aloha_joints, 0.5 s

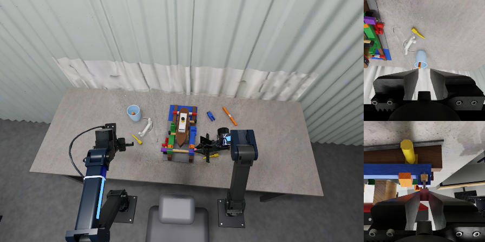R joints 3 123 55 -18 -59 -80, 308 -89 103, -3 87 -50, -99 2 11, 14. L joints 7 52 50 -50 -1 -1, 253 290 311, 57 9 -82, -13 99 2, 22. Camera -82 -27 1173, 47 2 -88, 4 -100 0
[0.127, 0.908, 0.870, -0.870, -0.018, -0.009, 0.26, 0.057, 2.152, 0.960, -0.316, -1.037, -1.402, 0.16]

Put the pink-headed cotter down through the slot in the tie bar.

[0.126, 0.908, 0.870, -0.870, -0.018, -0.009, 0.27, 0.057, 2.196, 0.963, -0.282, -1.037, -1.409, 0.00]
